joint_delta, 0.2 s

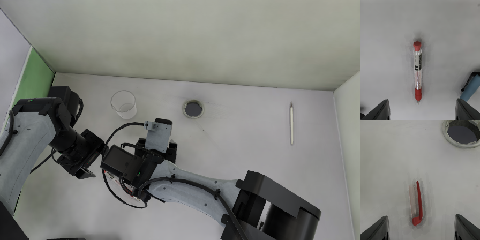R joints 59 103 60 -31 42 66, 277 18 66, 68 -17 -71, -23 -97 1, 52. L joints -1 92 62 -72 14 -50, 221 184 83, -21 -24 -95, 76 -65 0, 52. Camera 63 -19 765, 37 -2 -93, -7 -100 0

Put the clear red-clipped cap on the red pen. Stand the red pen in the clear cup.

R477518468599482430495 L486502441563502490495
